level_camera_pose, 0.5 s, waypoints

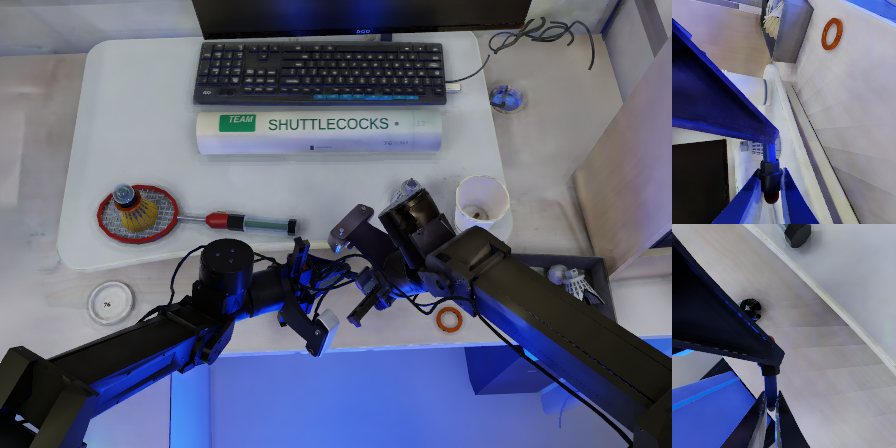R 35 791 289, -47 86 20, 64 18 75, 7. L 2 796 309, 87 32 37, -22 93 -29, 15. Camera 909, 0 90 43, 100 1 0
R509698322453586520564518575007 L501699327587532537478593471015

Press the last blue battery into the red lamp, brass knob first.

R507697323452585520563518575000 L502699326589531535479593471000
